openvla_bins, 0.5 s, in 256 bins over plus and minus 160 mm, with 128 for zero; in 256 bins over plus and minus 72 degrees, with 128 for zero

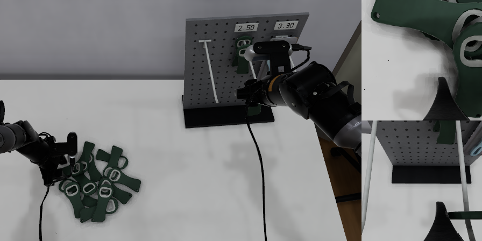R 177 -63 661, -6 -6 100, 100 -8 5, 45. L -351 146 880, 12 50 86, 19 84 -51, 44. Camera 844, 1 -54 -84

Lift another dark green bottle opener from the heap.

124 100 145 130 128 128 82 128 126 124 127 128 128 43
